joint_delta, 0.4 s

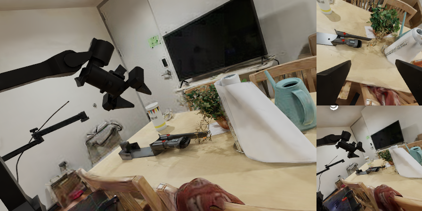R joints 4 90 87 -46 -5 -29, 426 45 338, 65 14 -75, 48 -84 26, 86. Camera 156 -549 437, 47 86 -22, 76 -52 -39

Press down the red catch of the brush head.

R541678629483456252500
